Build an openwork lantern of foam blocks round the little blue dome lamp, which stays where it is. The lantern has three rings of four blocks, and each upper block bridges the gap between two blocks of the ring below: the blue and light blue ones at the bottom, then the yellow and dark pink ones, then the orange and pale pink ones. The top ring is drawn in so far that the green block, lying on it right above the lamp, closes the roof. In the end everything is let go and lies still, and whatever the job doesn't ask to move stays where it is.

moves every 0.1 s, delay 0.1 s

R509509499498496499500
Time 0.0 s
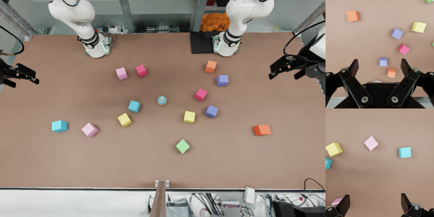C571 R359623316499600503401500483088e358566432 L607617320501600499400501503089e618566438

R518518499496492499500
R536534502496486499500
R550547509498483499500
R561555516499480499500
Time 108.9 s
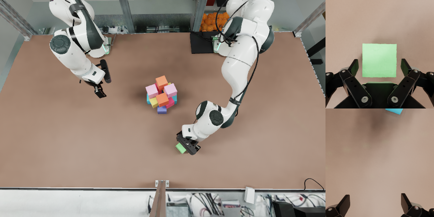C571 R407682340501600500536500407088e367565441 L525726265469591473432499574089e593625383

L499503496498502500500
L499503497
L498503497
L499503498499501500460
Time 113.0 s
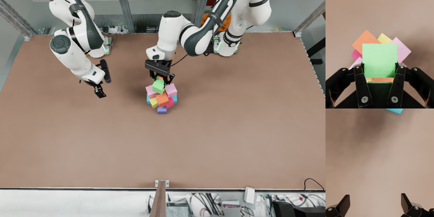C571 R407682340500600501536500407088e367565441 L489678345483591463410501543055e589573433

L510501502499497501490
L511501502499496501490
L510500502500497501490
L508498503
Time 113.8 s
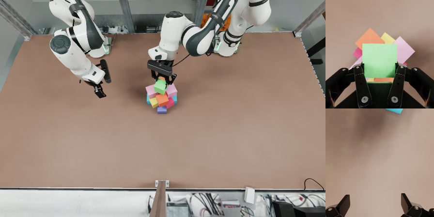C571 R407682340500600501536500407088e367565441 L491678345483591461409500541055e590573434

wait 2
L499502499
L499502499
L499501499
L499501499
L499501499
L499501499
L499501499
L499501499
L499501499
L499501499
L499501499
L499506500
L498510501
L499513502
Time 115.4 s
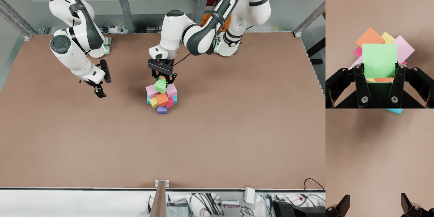C571 R407682340500600501536500407088e367565441 L492678346483591462409500541055e591572434

L500515502
L499512502
L498507501
L498503500
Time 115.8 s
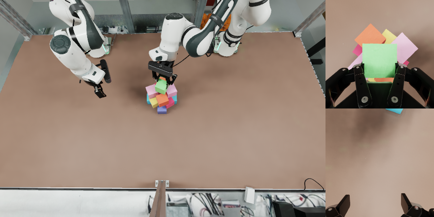C571 R407682340500600501536500407088e367565441 L493682346484591463409501540055e590573434

L497501500
L497501500
L497501500
L498502500
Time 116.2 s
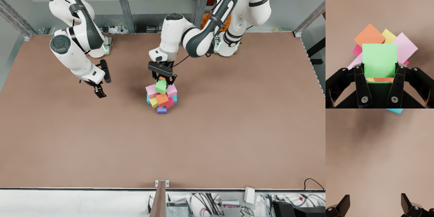C571 R407682340500600501536500407088e367565441 L492682346484591463409500540055e590573434

hold
hold
hold
L500500499499500500534
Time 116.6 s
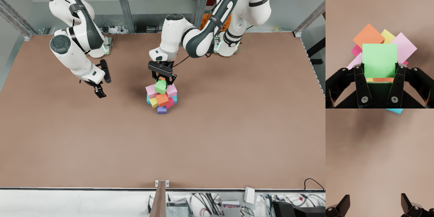C571 R407682340500600500536500407088e367565441 L492682347483591462409500541055e590573433

L500499499499500500534
L500499500500500500534
L501500500500500500527
L501500500500500500514
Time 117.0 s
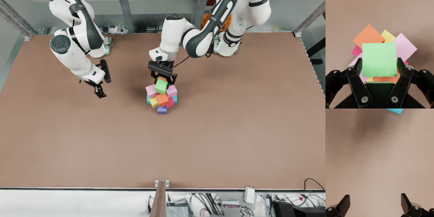C571 R407682340500600500536500407088e367565441 L492682346483591461409500541081e590573433

hold
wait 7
L503488503
L507477506
L510459508
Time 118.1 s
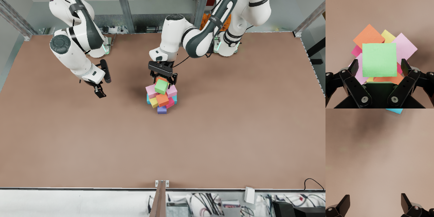C571 R407682340500600500536500407088e367565441 L492682346483590461409500541089e590573434

L513444511
L523446521
L531454530
L544470544503502498500
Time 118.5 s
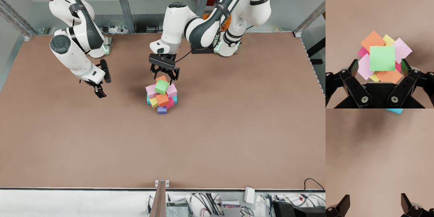C571 R407682340500600500536500407088e367565441 L494671346482589459408500539089e595570437

L555483554504502498500
L557491555504502499500
L555493552503502499500
L544493542503502499500
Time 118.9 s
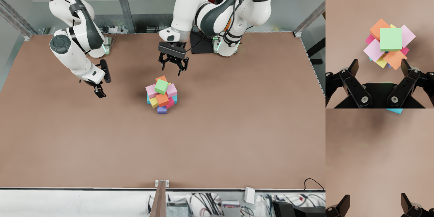C571 R407682340500600500536500407088e367565441 L504664356483590459408501539089e607565446

L534493533
L521494523
L512496516
L506496511
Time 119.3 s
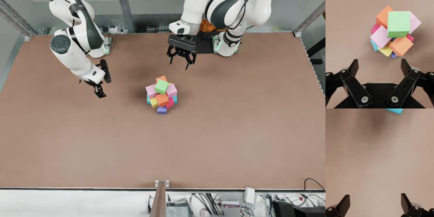C571 R407682340500600500536500407088e367565441 L515663365483590460408500540089e618563454

L504497509
L503496508
L504496506
L504496504
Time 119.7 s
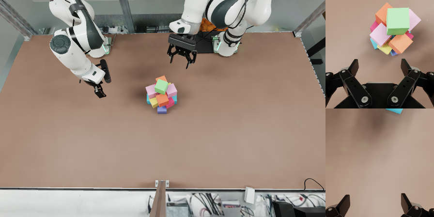C571 R407682340500600500536500407088e367565441 L515663367483591461409500541089e619563455

L504497501
L503498500
hold
hold
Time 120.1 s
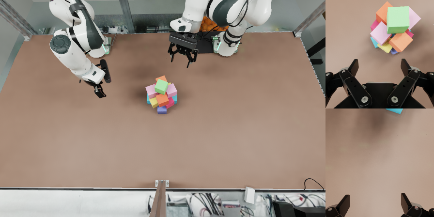C571 R407682340500600500536500407088e367565441 L516662368483591462409500541089e620563456

hold
hold
hold
hold
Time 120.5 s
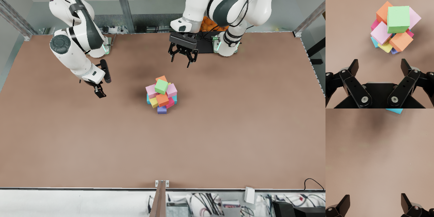C571 R407682340500600500536500407088e367565441 L517662368483591462409500541089e620563457

hold
hold
hold
hold
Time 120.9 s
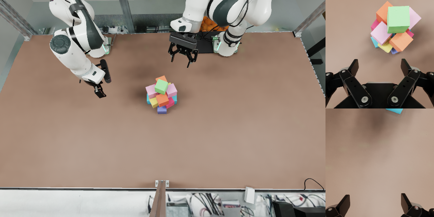C571 R407682340500600500536500407088e367565441 L517662368483591462409500541089e620563457

hold
hold
hold
hold
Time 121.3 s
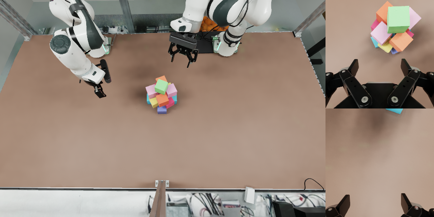C571 R407682340500600500536500407088e367565441 L517662368483591462409500541089e620563457

done
